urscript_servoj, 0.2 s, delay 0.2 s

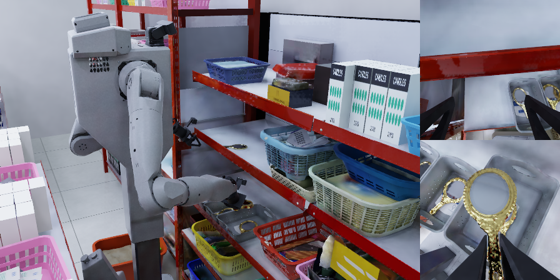R joints 17 -48 24 109 -32 -34 7, 400 -211 146, 46 42 -78, 60 -80 -7, 17. L joints -38 5 4 -136 5 46 0, 364 254 309, 78 1 -62, 0 -100 -1, 89. Camera -302 -1632 1050, 35 87 -34, 93 -37 0
servoj([0.2898, -0.8364, 0.4222, 1.9093, -0.5564, -0.5924, 0.1210]) # right
rq_move(207) # right
servoj([-0.6679, 0.0848, 0.0693, -2.3718, 0.0946, 0.8106, -0.0029]) # left
rq_move(2) # left

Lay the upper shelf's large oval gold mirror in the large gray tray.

servoj([0.2415, -0.7205, 0.4454, 1.7596, -0.5507, -0.5960, 0.0647]) # right
rq_move(255) # right
